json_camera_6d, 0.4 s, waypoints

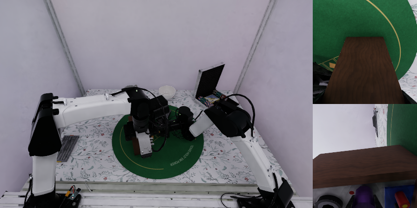R -27 132 735, -96 18 -20, 3 82 57, 22. L -65 138 641, -7 57 82, -97 17 -20, 86. Camera 655, 0 -76 -65
{"right": {"position": [-0.027, 0.132, 0.735], "rotation": [-0.265, -0.542, 0.798, 0.032, 0.822, 0.569], "gripper": 0.022}, "left": {"position": [-0.065, 0.138, 0.641], "rotation": [0.252, 0.805, -0.538, -0.965, 0.169, -0.199], "gripper": 0.086}}

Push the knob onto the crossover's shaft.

{"right": {"position": [-0.027, 0.132, 0.734], "rotation": [-0.264, -0.508, 0.820, 0.062, 0.839, 0.540], "gripper": 0.036}, "left": {"position": [-0.063, 0.141, 0.643], "rotation": [0.249, 0.800, -0.545, -0.966, 0.165, -0.199], "gripper": 0.072}}
